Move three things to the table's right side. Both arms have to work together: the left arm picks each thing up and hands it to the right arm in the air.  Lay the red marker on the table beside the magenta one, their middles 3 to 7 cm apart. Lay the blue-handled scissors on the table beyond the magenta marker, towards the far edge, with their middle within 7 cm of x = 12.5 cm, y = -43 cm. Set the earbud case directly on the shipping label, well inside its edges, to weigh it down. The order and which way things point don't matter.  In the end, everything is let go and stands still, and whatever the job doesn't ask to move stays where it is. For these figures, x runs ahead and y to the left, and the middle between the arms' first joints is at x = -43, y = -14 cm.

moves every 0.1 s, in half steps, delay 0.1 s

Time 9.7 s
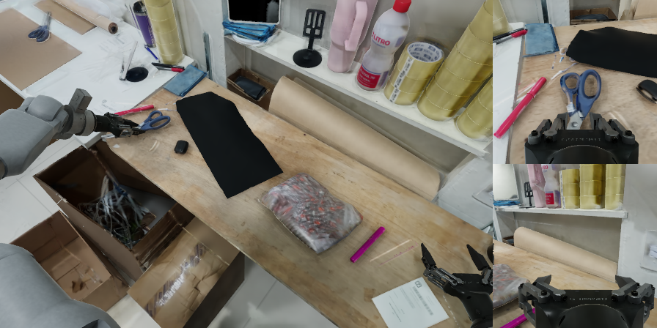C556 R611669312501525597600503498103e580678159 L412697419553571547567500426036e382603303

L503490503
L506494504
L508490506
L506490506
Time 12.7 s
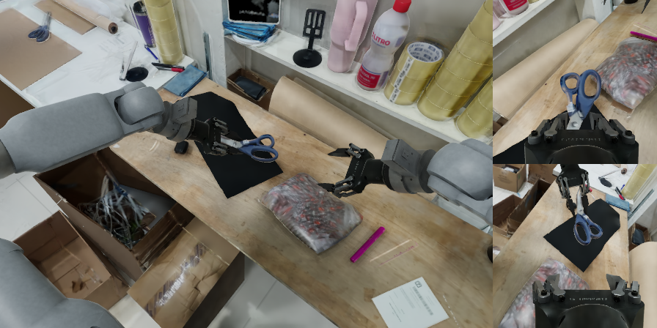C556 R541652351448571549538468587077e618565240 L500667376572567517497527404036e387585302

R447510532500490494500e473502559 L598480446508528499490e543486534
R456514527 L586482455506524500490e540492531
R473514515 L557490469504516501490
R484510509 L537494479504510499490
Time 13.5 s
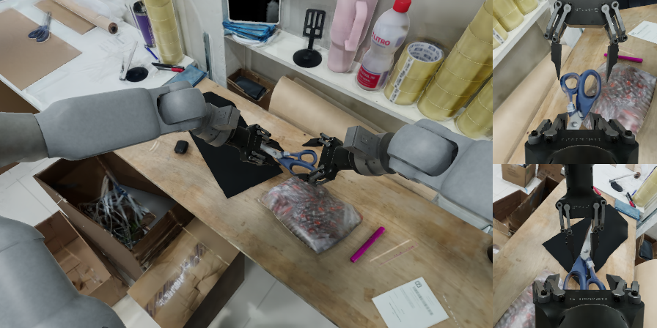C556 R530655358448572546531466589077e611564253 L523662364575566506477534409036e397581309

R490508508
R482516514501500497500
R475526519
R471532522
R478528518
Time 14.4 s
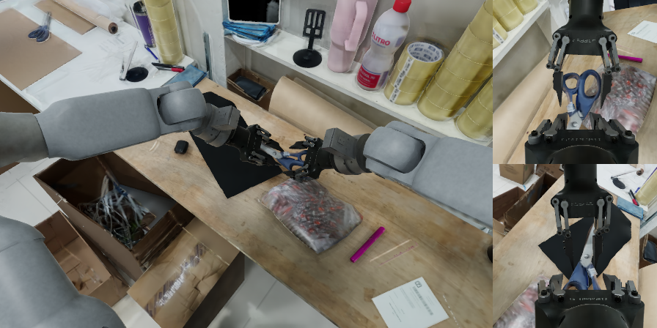C556 R524662363449573546531465589056e606566262 L523663364575566506477534409036e397581309

R500500500500500500460
R499500498500500500460
R499500498500500500460
R499500498500498500460
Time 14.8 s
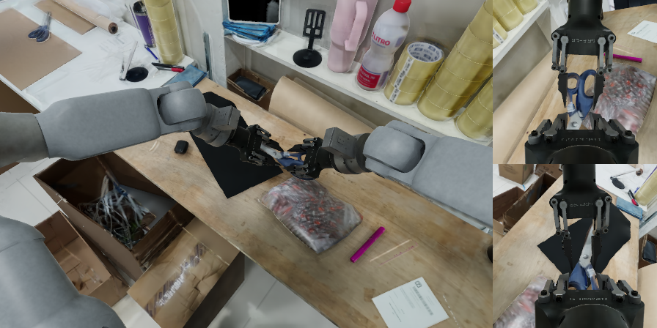C556 R524662363450573546531465589046e606566262 L523663364575566506477534409036e397581309

hold
hold
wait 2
L498500501500500500524
L498500501500500500524
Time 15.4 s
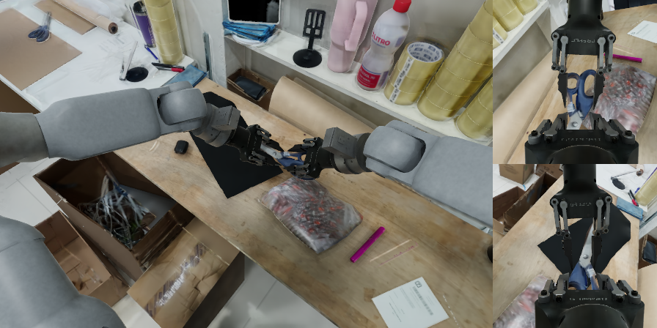C556 R524662363449573546530465589046e606566262 L523663364575566506476534409036e397581309

L500500500500500500521
L500500500500500500507
hold
hold
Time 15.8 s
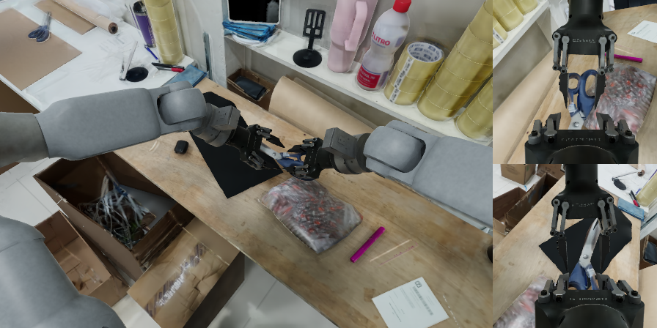C556 R524662363449573546530465589046e606566262 L523663364575566506477534409058e397581309

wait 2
L494492500
L487484500
R509500497 L468482506499490503500
R518502492 L451484510497482503500
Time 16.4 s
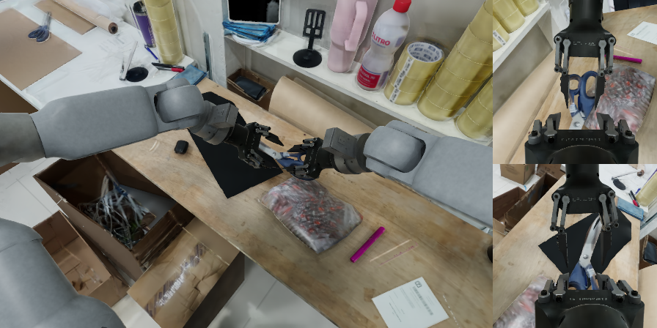C556 R524662363449573546530465589046e607566261 L521660364574566507478534409059e395581307

R545506483496504501490 L432498518492468503500
R566508476494506502490 L418514527489454504500
R594514471492510503490 L411532529487446504500
R607520467489512506490 L409538532487442504500
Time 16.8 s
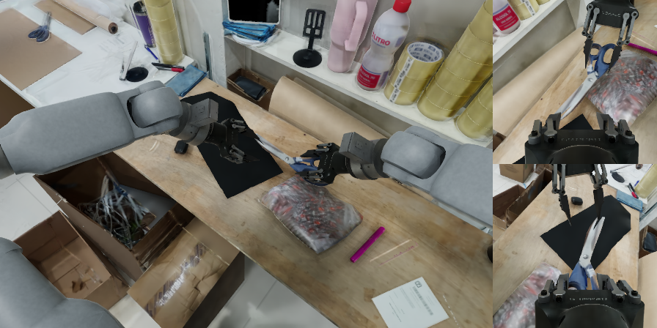C556 R534664359450574545533468589046e612567256 L505661371568569523503529404059e386584299

R618524467487514506490 L407546531484442503505
R621526471487516504490 L408544533484442503505
R624524474487516506490e548538442 L406544535485440501500
R625524471487516506490e549542444 L406542535485440499500e483510480
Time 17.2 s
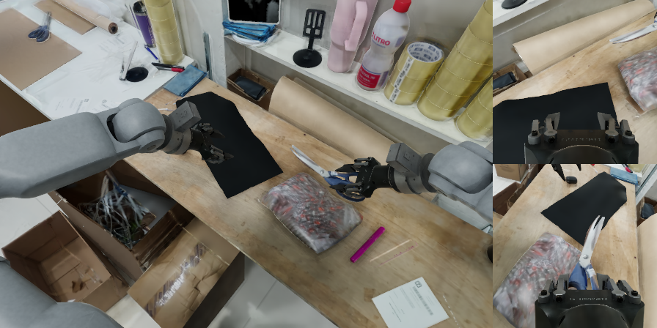C556 R557670352451577542542478588046e621572245 L485670379551574543545519413063e377591293

R628526473488518508490 L406546533484442497500e491498486
R623526472487518506490 L403544538487442498500
R626526473487518506490 L402544541485440494500
R627524475488516508490 L401546539487440492500
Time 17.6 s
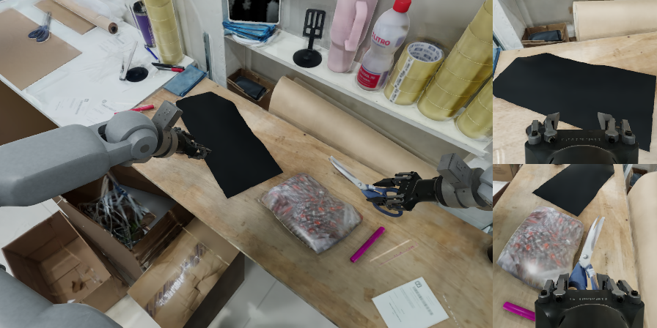C556 R582676345452578540553489584046e628579235 L466678387532578553579509439063e375593291

R619530478490514508490 L414550539489448493500e515478512
R609538479491514505490 L427554535490456495500e524468522
R580550482493510504490e517538494 L446550533495470497500
R561560486495508504490e515540501 L468552525497482499500
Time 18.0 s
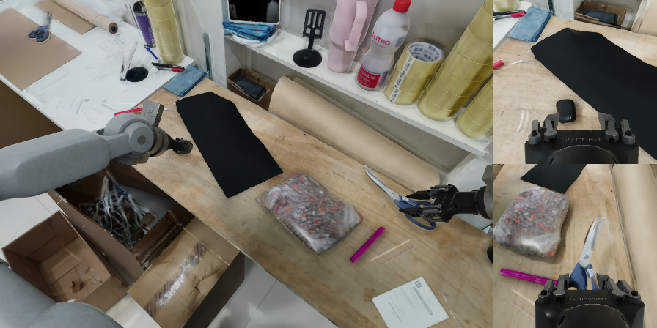C556 R604682340452579538560498580046e632584231 L450688395517581556595501470063e378591293

R533560491 L487542513497492499500e523488524
R520556498 L499524509
R510540499 L499512503
R506526500 L499506498
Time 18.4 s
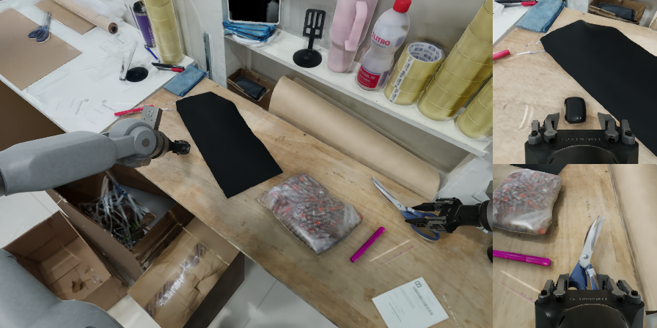C556 R610694338452579538562501578046e634590233 L447695398514581556597500476063e381589297

R503508503
hold
R499496503
R499496503
